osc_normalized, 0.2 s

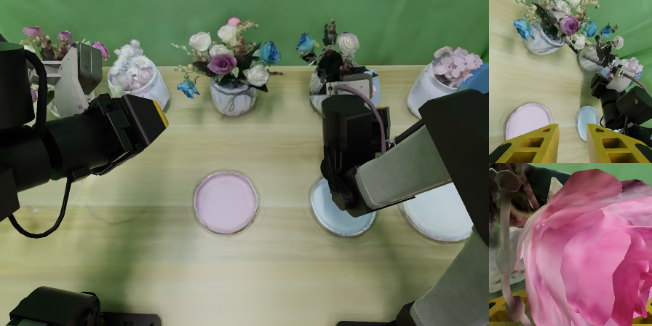R 386 -207 54, 83 -41 -37, -23 -87 45, 35. L 237 123 223, 64 -54 -54, 1 -71 71, 20. Camera -5 -4 575, 47 3 -88, 3 -100 -1

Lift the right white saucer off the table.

[-0.080, 0.068, 0.101, 0.008, -0.005, -0.006, 0.41, 0.000, 0.000, 0.000, 0.000, 0.000, 0.000, 0.57]
